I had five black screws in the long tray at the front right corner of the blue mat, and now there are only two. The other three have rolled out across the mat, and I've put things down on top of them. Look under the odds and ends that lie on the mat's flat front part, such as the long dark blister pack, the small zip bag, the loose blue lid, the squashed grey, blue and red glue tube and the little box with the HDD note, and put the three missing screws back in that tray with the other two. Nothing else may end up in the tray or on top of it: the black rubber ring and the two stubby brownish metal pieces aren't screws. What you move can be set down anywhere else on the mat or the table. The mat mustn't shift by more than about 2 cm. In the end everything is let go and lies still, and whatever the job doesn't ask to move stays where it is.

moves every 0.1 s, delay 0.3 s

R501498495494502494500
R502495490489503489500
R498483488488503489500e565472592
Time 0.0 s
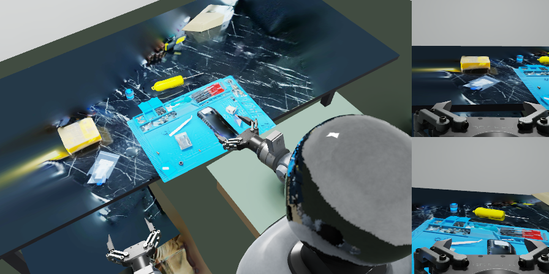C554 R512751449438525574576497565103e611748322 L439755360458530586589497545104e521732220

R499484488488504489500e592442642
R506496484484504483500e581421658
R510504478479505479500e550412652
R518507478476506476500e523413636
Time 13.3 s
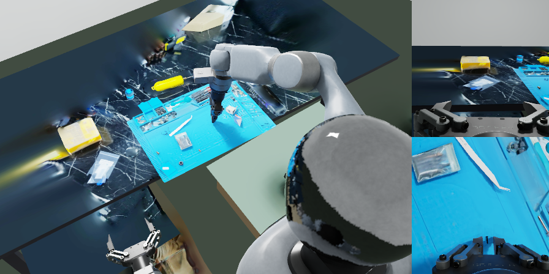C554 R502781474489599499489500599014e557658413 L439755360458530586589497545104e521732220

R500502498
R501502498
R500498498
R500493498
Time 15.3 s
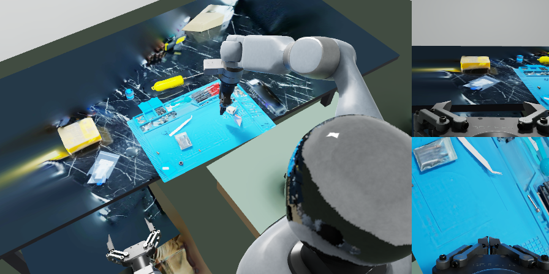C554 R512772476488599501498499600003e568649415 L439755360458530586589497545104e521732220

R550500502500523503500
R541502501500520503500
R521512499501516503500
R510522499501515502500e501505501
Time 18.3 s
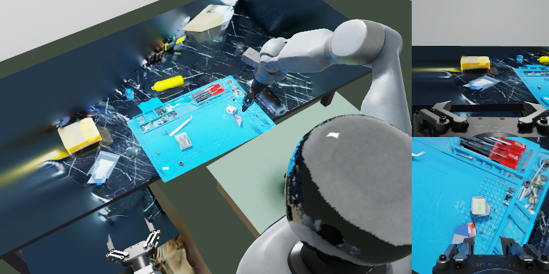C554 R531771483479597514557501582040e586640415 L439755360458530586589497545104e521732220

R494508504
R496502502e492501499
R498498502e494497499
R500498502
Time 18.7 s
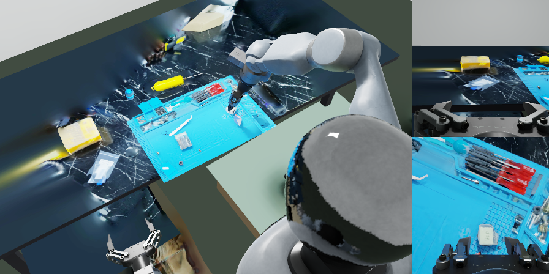C554 R521774487477596516556500583050e577645416 L439755360458530586589497545104e521732220

R500499502
hold
hold
R499499501
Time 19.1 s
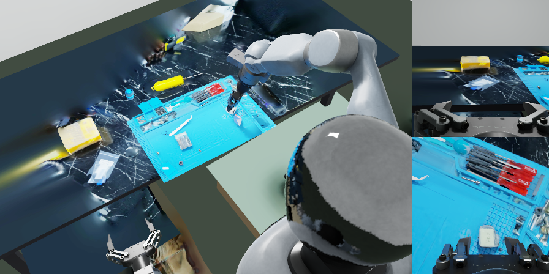C554 R520775487477596516556500583050e575645416 L439755360458530586589497545104e521732220

R499499501
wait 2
R499508502
R499516503
R500518501
R500513501
R499505501500500500469
R499501501500500500469e494499499
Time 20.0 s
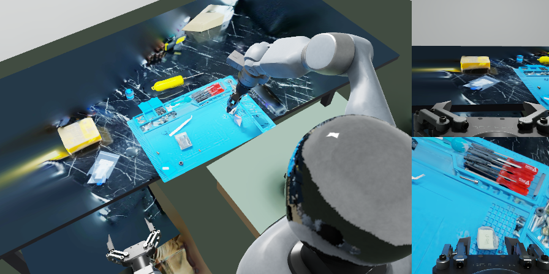C554 R520778488477596516556500583050e574648416 L439755360458530586589497545104e521732220

R499501499500500500476e494498499
R499501498500500500491
R499501497500500500491
R499502497500500500491
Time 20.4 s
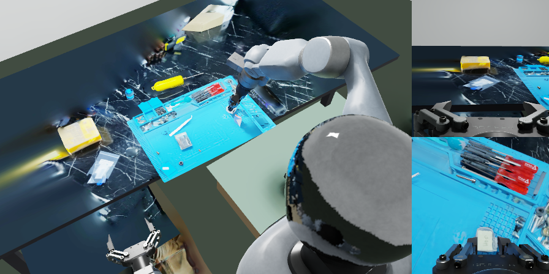C554 R520780489477596516557500582029e573650416 L439755360458530586589497545104e521732220

R499502498
R499501498
R499501498
R499502498
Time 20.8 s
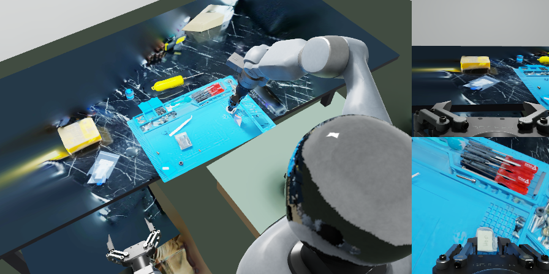C554 R520780489477596517557499582029e573649416 L439755360458530586589497545104e521732220

R499497498
R499491498
R500481498
R501473499
R501482500
R500494499
R502502497
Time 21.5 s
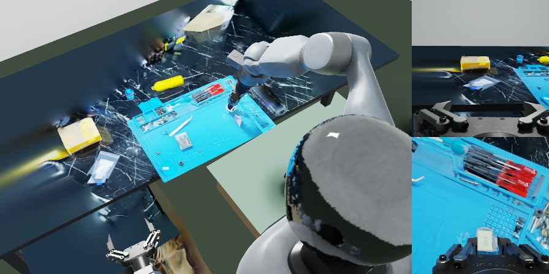C554 R520775488477596517557499582029e573646415 L439755360458530586589497545104e521732220

R502502498
hold
hold
hold
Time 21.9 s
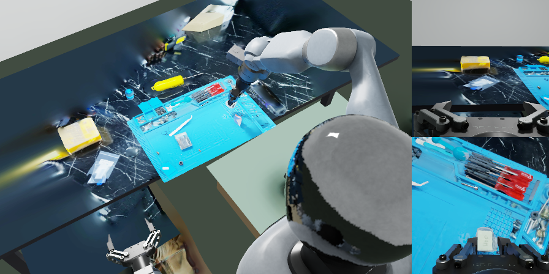C554 R520772488476596517557500582029e574643415 L439755360458530586589497545104e521732220

R497500491
R492500483
R481499464
R474499450
R472500446
R476502451
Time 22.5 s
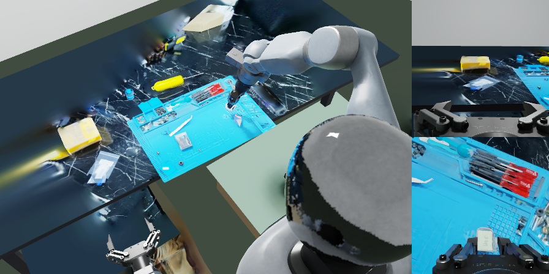C554 R518772484477596518558499582029e574641414 L439755360458530586589497545104e521732220

R486513469
R492523483
R500523494
R499516498
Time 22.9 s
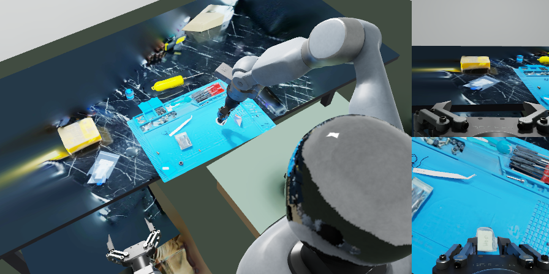C554 R509772467477596517557499582029e573635412 L439755360458530586589497545104e521732220

R498506501500500500514e492503499
R498502501500500500512e493500499
R499500501500500500509
hold
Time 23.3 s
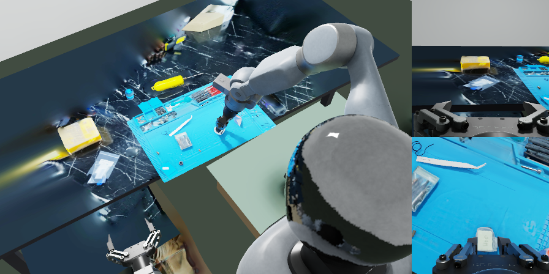C554 R508780464477596516557500582029e571639413 L439755360458530586589497545104e521732220

R501501502
hold
hold
R500494501
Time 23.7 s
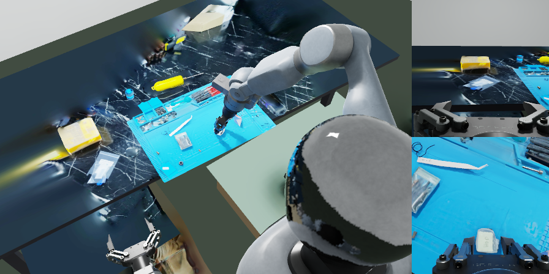C554 R508780464477596516557500582039e569638413 L439755360458530586589497545104e521732220

R500488501
R500477501
R500472499
R499481499
R499494499
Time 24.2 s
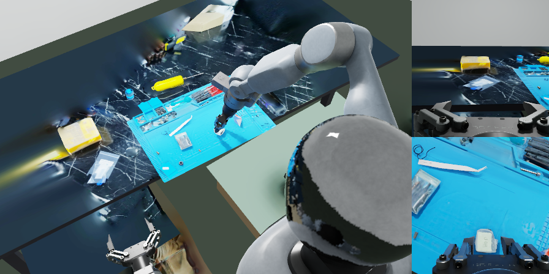C554 R508777464477596516557500582039e570637412 L439755360458530586589497545104e521732220

R501501498
hold
hold
R490500495500504501500
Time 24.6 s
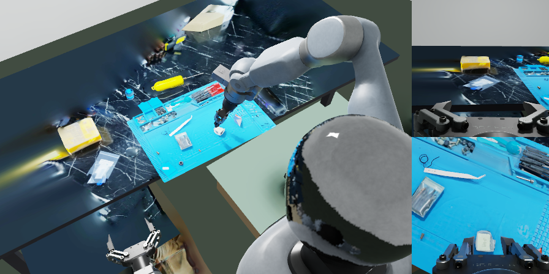C554 R508771465477596517557500582039e571632411 L439755360458530586589497545104e521732220

R480500492501508501500
R458500483501516501512
R443500478500523501512
R437502475498523499517e471527501
R440503480497523498511e495560516
R456510486496519500507
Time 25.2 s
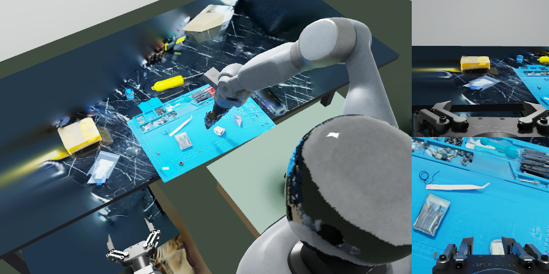C554 R498771461480596522572499569045e566635411 L439755360458530586589497545104e521732220

R472518490495515501500
R490512500498508500500e499532503
R495504500
R499498502
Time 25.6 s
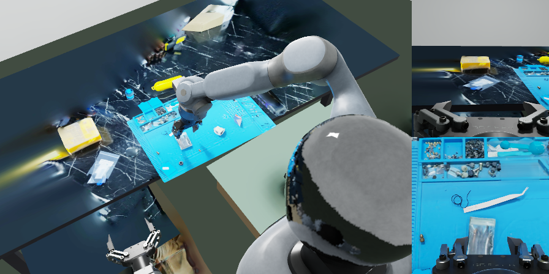C554 R478774453489597522589499546058e561651413 L439755360458530586589497545104e521732220

hold
hold
hold
R500505499
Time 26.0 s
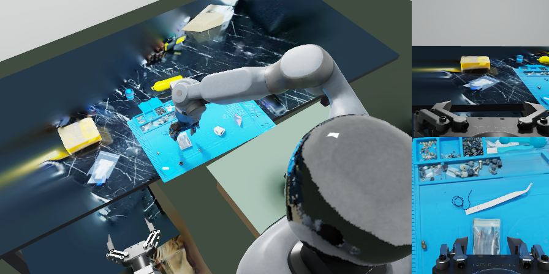C554 R477776453490597522591500542058e560659414 L439755360458530586589497545104e521732220

R500512497
R501514496e507522503
R501511498e509526503
R500506499499501500463
R499502499500500500463
R498501499500500500472e505510501
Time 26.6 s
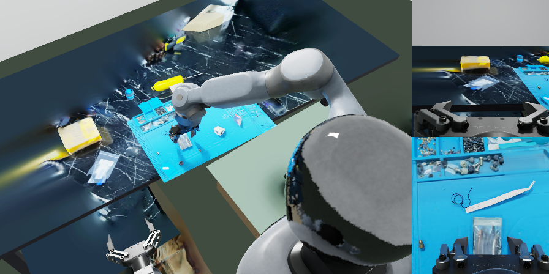C554 R477780453490597522591499542058e561663415 L439755360458530586589497545104e521732220

R499501498500500500489e505510501
R500501498499500501490
R500501498499500500490
R500496498
